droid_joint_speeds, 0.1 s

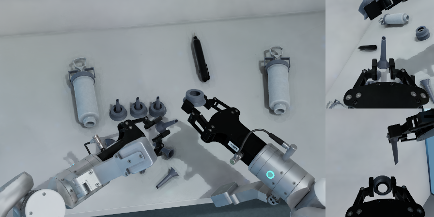R joints 66 43 -101 -90 -89 33 -1, 565 -29 189, 73 68 10, -67 67 32, 31. L joints -42 43 63 -87 -19 -6 -8, 561 38 126, 65 -74 -17, -68 -46 -58, 20. Camera 110 57 802, 59 -4 -81, -6 -100 0

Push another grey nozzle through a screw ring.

[0.14, -0.29, -0.22, 0.09, -0.92, 0.14, 0.89, 0.72, 0.30, -0.42, -0.32, 0.48, -1.15, -0.54, -0.37, 1.00]
